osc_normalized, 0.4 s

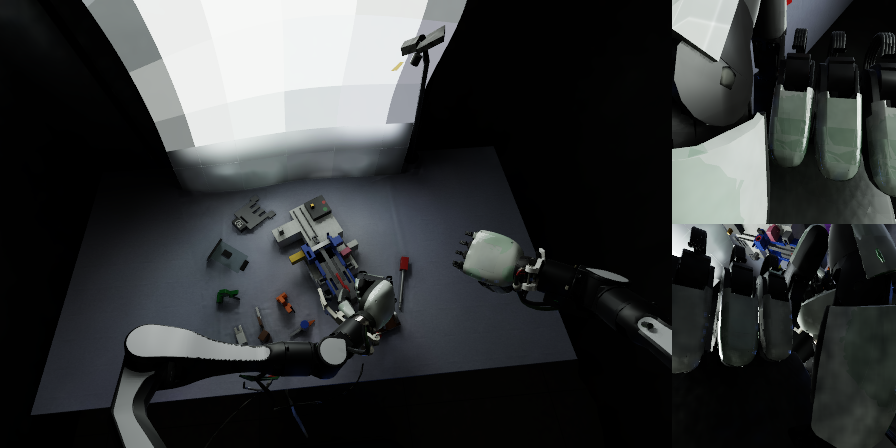R 356 -314 199, -32 35 -88, -67 -74 -5, 7, tips 51 89 62, 56 60 67, 21 75 0, 32 74 -16, 44 72 -32. L 385 -57 94, 30 17 -94, 41 -91 -4, 14, tips 37 -92 66, 39 -56 72, 15 -76 5, 30 -74 -7, 46 -73 -20. Camera 135 9 953, 45 -5 -89, -11 -99 0

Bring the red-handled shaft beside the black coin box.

[0.000, 0.000, 0.000, 0.000, 0.000, 0.000, 0.90, 0.000, 0.000, 0.000, 0.000, 0.000, 0.000, 0.000, 0.000, 0.000, 0.000, 0.000, 0.000, 0.000, 0.000, 0.000, -0.016, -0.025, 0.018, -0.002, 0.000, 0.000, 0.59, 0.000, 0.000, 0.000, 0.000, 0.000, 0.000, 0.000, 0.000, 0.000, 0.000, 0.000, 0.000, 0.000, 0.000, 0.000]
